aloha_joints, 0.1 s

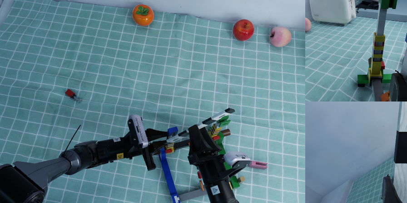R joints 62 73 -26 47 -57 15, 271 -68 270, 91 42 2, 29 -58 -76, 28. L joints -27 93 -32 48 -56 -25, 277 1 174, 42 -89 -18, -91 -42 -4, 12. Camera -5 3 1022, 41 6 -91, 15 -99 0
[-0.466, 1.623, -0.556, 0.835, -0.969, -0.436, 0.12, 1.082, 1.280, -0.448, 0.823, -0.987, 0.263, 0.28]

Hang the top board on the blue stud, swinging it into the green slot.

[-0.466, 1.623, -0.556, 0.835, -0.969, -0.437, 0.00, 1.061, 1.300, -0.465, 0.802, -0.984, 0.279, 0.00]
